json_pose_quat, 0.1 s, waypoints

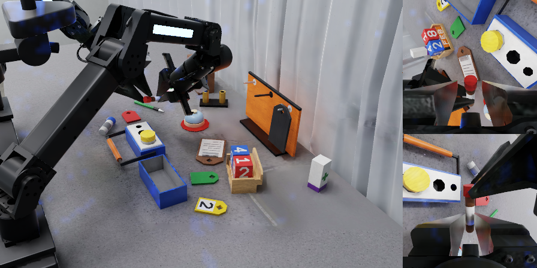R 390 45 137, -34 62 -70, 3 75 66, 12. L 347 47 151, 44 -57 -70, -33 62 -71, 32. Camera 23 -833 611, 41 74 -53, 87 -49 0
{"right": {"position": [0.390, 0.045, 0.137], "rotation": [0.168, 0.049, -0.921, -0.347], "gripper": 0.012}, "left": {"position": [0.347, 0.047, 0.151], "rotation": [0.147, -0.248, 0.887, -0.361], "gripper": 0.032}}

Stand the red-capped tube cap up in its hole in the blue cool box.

{"right": {"position": [0.390, 0.046, 0.137], "rotation": [0.169, 0.051, -0.921, -0.346], "gripper": 0.000}, "left": {"position": [0.350, 0.044, 0.147], "rotation": [0.152, -0.250, 0.887, -0.357], "gripper": 0.007}}
